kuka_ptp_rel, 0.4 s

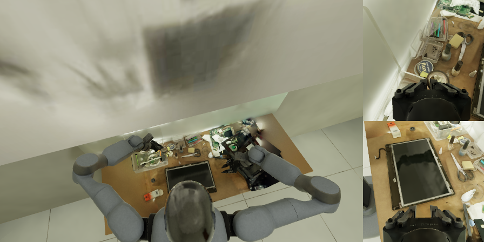R joints 36 16 -101 105 40 -10 -48, 370 -249 142, 4 53 -85, 100 -9 -1, 29. L joints -22 -41 94 -82 -76 18 20, 578 161 97, 32 -49 -81, -83 -55 0, 9. Camera -92 13 1389, 57 0 -82, -3 -100 -2

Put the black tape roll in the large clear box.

R: GRIP(30.1)
L: PTP_REL {A1 -0.15, A2 4.01, A3 1.10, A4 1.58, A5 3.35, A6 -2.72, A7 4.62}
L: GRIP(0.0)
